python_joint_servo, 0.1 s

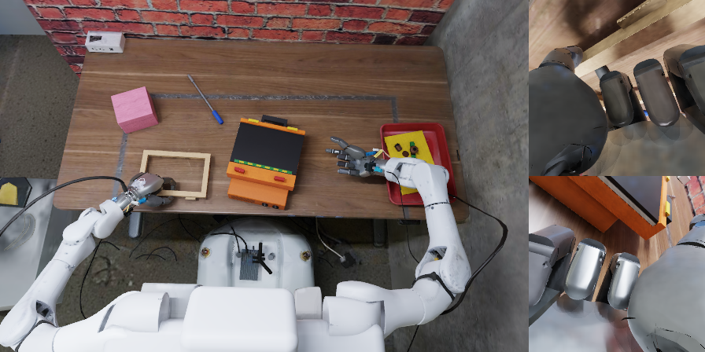R joints -43 -63 -15 -86 91 -61 2, 533 -249 127, 36 93 -1, 1 0 100, 91, tips -33 -105 249, -33 -214 250, -3 -137 150, 18 -140 143, 34 -152 127. L joints 97 66 -10 -105 22 -17 8, 384 293 28, -1 -41 -91, 100 0 -1, 16, tips -43 153 235, -42 176 235, -19 146 142, 0 150 132, 19 159 122. Camera 29 -29 1306, 32 0 -95, 3 -100 1
right.servo_j([-0.754, -1.097, -0.267, -1.503, 1.580, -1.057, 0.040])
right.gripper.move(0.091)
right.move_thumb(-0.033, -0.105, 0.249)
right.move_index(-0.033, -0.214, 0.250)
right.move_middle(-0.003, -0.137, 0.150)
right.move_ring(0.018, -0.140, 0.143)
right.move_little(0.034, -0.152, 0.127)
left.servo_j([1.698, 1.155, -0.176, -1.836, 0.387, -0.289, 0.134])
left.gripper.move(0.016)
left.move_thumb(-0.043, 0.153, 0.235)
left.move_index(-0.042, 0.176, 0.235)
left.move_middle(-0.019, 0.146, 0.142)
left.move_ring(0.000, 0.150, 0.132)
left.move_little(0.019, 0.159, 0.122)

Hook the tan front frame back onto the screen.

right.gripper.move(0.094)
right.move_thumb(-0.033, -0.106, 0.249)
right.move_index(-0.033, -0.213, 0.250)
left.servo_j([1.718, 1.173, -0.222, -1.862, 0.337, -0.274, 0.074])
left.gripper.move(0.000)
